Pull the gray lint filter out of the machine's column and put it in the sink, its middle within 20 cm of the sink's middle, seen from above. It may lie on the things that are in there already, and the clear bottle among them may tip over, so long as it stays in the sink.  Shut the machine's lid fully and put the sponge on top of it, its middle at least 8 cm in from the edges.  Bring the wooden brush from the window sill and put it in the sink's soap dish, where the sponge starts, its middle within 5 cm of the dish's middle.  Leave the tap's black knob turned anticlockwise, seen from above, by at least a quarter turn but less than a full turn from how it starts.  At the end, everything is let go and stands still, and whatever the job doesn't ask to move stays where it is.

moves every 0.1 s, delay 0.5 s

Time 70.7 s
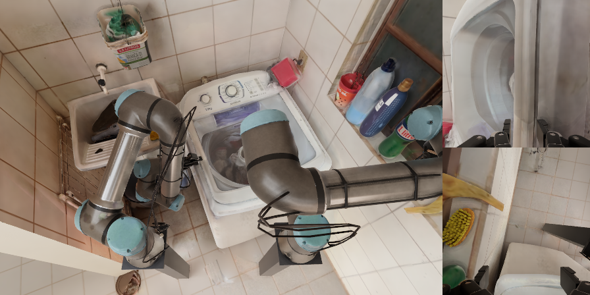C559 R643690335500600500414500448088 L463781399570558542442580485036

L492476504495502508500
L492476504495502509510
L492476505495501509510
L492476505495501509510
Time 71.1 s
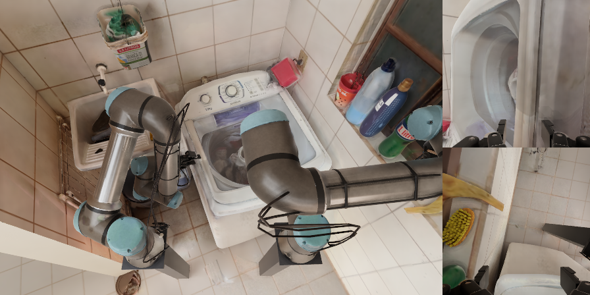C559 R643690335500600500414500448088 L461778399569560540441579482049

L492476506495501509510
L492476506495501510500
L493479506496501508500
L494479506495501508510
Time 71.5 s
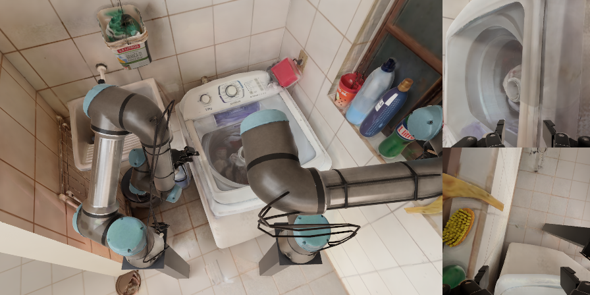C559 R643690335500600500414500448088 L459772400564568536435573479051

L494479506495501508510
L494478506495500509510
L494476507495500509510
L494476507495500510500
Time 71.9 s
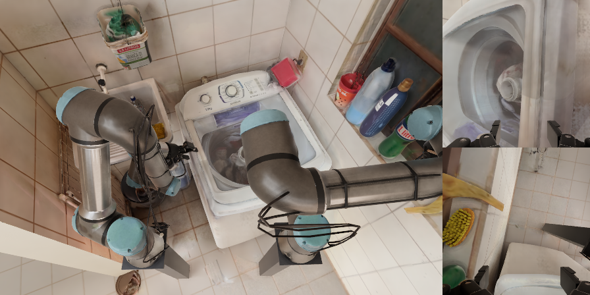C559 R643690335500600500414500448088 L457767401560573533430567476061

L495479506496501508500
L495479506495501508510
L495478506495501508510
L495477506495501509510
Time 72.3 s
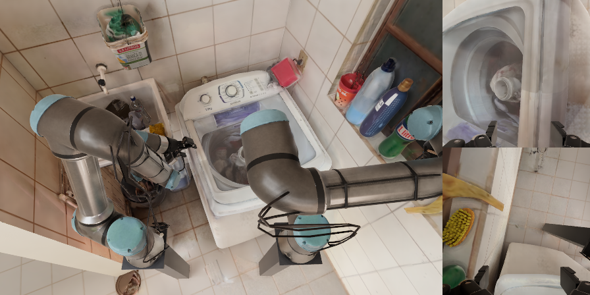C559 R643690335500600500414500448088 L455763402554579529425561474070

L494476507495500509510
L494475507495500510500
L495478506496500508500
L497484504497500506500
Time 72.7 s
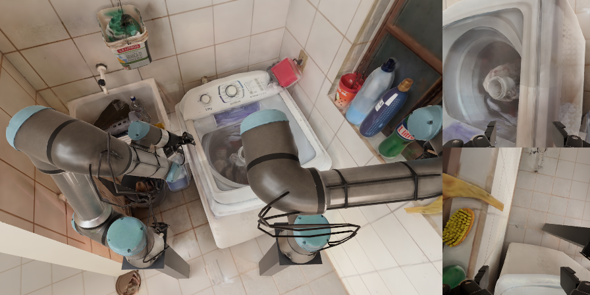C559 R643690335500600500414500448088 L453758404548584525421554471071

L499489503498501504500
L500493502
L501495501
L501497501
